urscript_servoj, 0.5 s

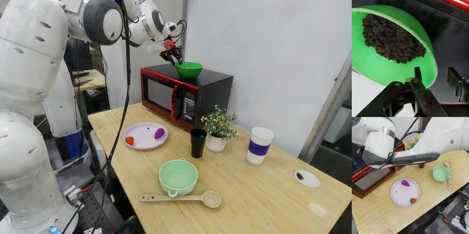R joints 7 31 24 -78 -41 131 21, 770 283 358, 53 -9 -84, -29 91 -29, 41. Camera 58 -475 598, 59 63 -50, 74 -68 1
servoj([0.1155, 0.5474, 0.4123, -1.3593, -0.7168, 2.2845, 0.3681])
rq_move(136)

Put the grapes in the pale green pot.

servoj([0.0693, 0.0541, 0.4533, -1.9620, -0.5876, 2.3905, 0.4550])
rq_move(137)
